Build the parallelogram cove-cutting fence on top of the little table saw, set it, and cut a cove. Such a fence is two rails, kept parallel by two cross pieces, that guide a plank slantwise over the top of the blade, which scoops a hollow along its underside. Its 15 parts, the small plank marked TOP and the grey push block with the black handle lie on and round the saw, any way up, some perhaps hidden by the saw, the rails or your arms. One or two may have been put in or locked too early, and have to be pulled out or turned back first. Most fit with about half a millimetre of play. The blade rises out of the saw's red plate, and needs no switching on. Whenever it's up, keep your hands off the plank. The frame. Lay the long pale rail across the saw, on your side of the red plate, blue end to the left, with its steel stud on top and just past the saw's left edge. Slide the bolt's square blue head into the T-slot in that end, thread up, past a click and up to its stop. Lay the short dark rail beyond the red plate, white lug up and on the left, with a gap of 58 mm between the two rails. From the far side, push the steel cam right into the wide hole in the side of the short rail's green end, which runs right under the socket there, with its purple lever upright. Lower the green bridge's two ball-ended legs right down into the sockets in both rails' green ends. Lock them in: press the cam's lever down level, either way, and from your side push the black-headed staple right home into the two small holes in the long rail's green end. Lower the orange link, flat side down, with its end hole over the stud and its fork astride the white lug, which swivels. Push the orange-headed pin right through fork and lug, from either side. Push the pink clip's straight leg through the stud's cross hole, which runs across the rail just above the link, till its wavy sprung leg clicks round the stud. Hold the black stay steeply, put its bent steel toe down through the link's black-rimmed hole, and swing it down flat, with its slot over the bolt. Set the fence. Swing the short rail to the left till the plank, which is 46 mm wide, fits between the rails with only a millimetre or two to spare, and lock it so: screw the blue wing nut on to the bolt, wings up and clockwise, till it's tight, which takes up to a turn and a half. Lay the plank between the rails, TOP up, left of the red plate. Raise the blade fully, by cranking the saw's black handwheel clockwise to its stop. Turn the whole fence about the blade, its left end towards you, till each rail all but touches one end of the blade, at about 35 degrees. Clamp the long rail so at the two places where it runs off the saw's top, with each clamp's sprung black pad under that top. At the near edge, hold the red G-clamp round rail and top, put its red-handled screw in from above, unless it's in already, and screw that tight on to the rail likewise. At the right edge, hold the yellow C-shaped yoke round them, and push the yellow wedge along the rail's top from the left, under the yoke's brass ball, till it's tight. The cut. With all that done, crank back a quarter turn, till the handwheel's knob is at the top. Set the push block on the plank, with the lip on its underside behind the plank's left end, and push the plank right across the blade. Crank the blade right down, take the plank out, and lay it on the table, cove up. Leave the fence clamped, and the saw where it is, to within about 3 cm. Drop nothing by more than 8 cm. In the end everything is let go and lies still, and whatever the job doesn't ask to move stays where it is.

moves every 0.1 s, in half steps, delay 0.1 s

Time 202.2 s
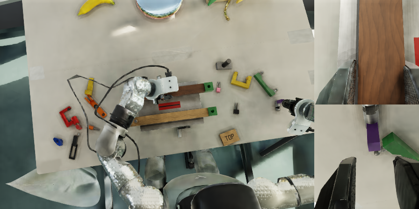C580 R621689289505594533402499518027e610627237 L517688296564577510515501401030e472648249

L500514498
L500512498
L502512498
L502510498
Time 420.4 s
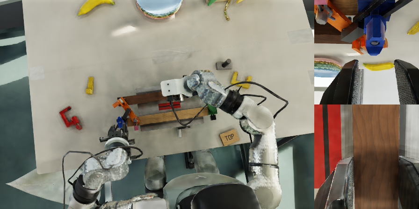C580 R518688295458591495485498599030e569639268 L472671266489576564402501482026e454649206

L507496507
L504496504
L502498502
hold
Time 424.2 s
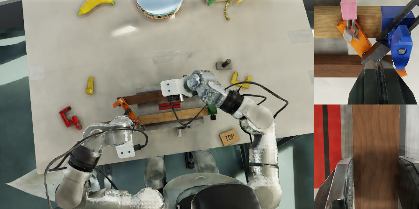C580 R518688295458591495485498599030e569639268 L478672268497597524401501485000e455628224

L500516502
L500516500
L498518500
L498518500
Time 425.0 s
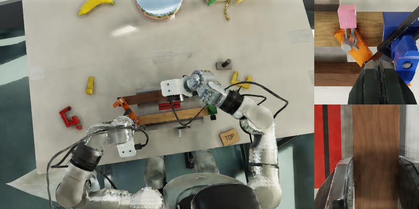C580 R518688295458591495485498599030e569639268 L478676268497597524401501485000e455630224

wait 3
L497502494
L495502487
L496502485502498500500
L493500487
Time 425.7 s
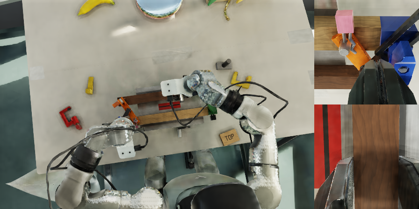C580 R518688295458591495485498599030e569639268 L478676267497597524401501485000e455629223

L491500489
L489500491
L487500491
L485500492
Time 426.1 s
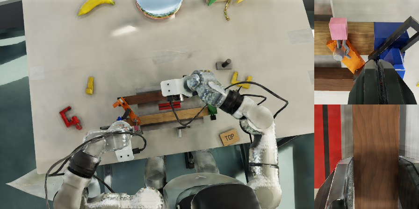C580 R518688295458591495485498599030e569639268 L476676265497597525401501484000e455628220

L485500494
L482500496
L478500496
L478500496
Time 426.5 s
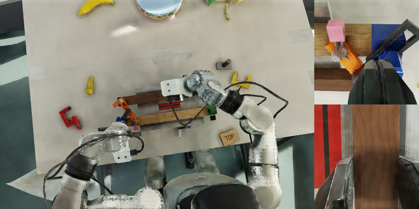C580 R518688295458591495485498599030e569639268 L475676264499597525401503485000e455627219

L476500497
L480500498
L480500500
L482500502
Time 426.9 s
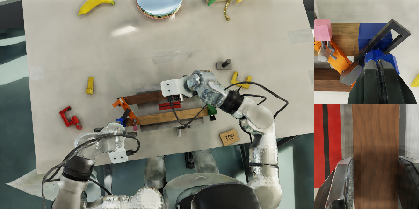C580 R518688295458591495485498599030e569639268 L472676264497597525401501485000e455626218

L481500504
L483500506
L485500508
L489500511
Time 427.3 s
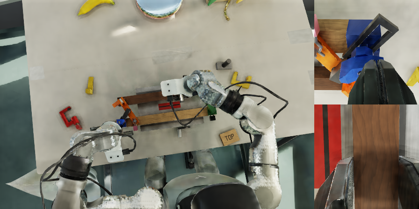C580 R518688295458591495485498599030e569639268 L469676265497597524401501484000e455626218

L491498513
L490498515
L490498515
L491498513
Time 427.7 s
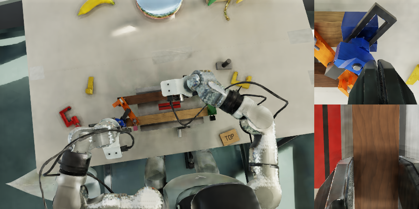C580 R518688295458591495485498599030e569639268 L468676267498597525401502485000e455628220

L493498513
L497498514
L497500514
L501500512
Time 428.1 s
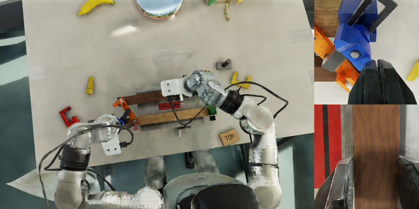C580 R518688295458591495485498599030e569639268 L467676270497597525401501485000e455629223

L505500513
L507500511
L509498509
L511498509
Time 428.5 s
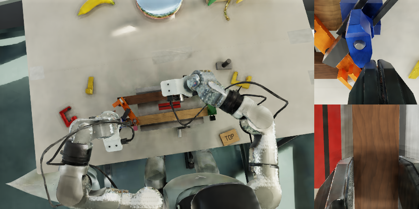C580 R518688295458591495485498599030e569639268 L468676272497597525401500485000e455630225

L513498507
L516500504
L518498502
L518498500
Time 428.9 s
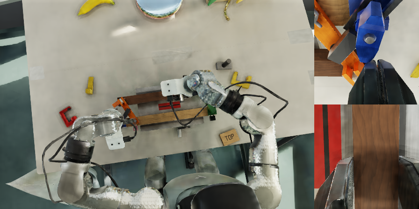C580 R518688295458591495485498599030e569639268 L470676274496597525401500484000e456631227

L518498502
L518498502
L518498504
L518498500
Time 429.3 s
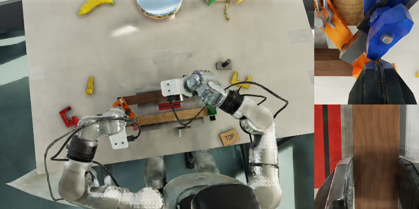C580 R518688295458591495485498599030e569639268 L472676274496597525401500484000e456631228

L518498498
L519498496
L517498494
L517500492
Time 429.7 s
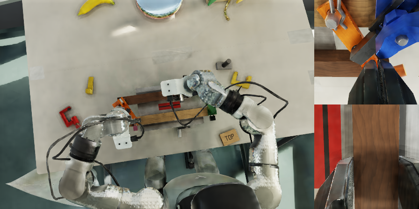C580 R518688295458591495485498599030e569639268 L475676274496597525401500484000e456631228

L515500490
L511500487
L508500483
L506500483
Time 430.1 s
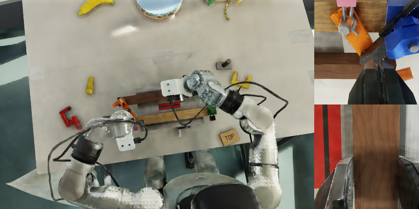C580 R518688295458591495485498599030e569639268 L477676273496597525401501484000e456631227

L506500483
L506498483
L504498484
L502498484
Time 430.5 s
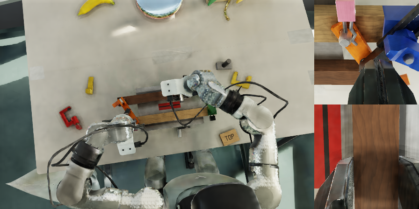C580 R518688295458591495485498599030e569639268 L477676270496597525401500484000e455630225

L502500482
L500500484
L498500486
L493500487
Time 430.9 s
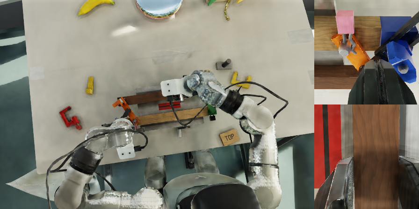C580 R518688295458591495485498599030e569639268 L477676267496597525401500484000e455628222

L491500487
L489500489
L487500493
L487500495
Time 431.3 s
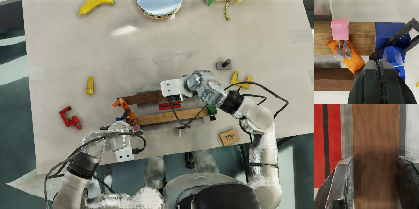C580 R518688295458591495485498599030e569639268 L476676265497597525401501484000e455627220

L482500496
L480500496
L482500496
L484500498
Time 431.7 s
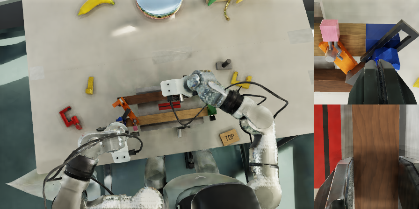C580 R518688295458591495485498599030e569639268 L474676264497597525401501484000e455626218

L482500498
L482500498
L482500500
L481500504
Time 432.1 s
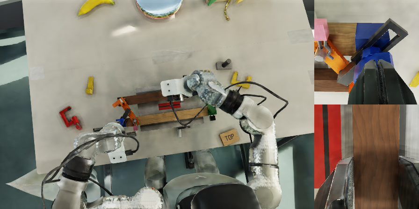C580 R518688295458591495485498599030e569639268 L471676264497597525401501485000e455626217

L481498504
L485500506
L487500511
L489500513
